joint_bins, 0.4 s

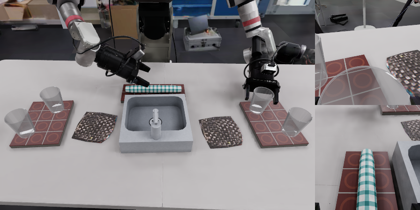R joints 2 -31 29 -101 95 -52 -9, 126 -27 94, -1 87 -50, 100 1 0, 88. L joints 7 26 7 -52 -18 -57 56, 227 408 75, 94 -21 -26, -22 -98 0, 88. Camera 811 32 600, -72 -1 -69, -2 100 0

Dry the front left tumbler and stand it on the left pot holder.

126 126 134 118 154 131 155 181 128 128 128 128 128 128 128 139
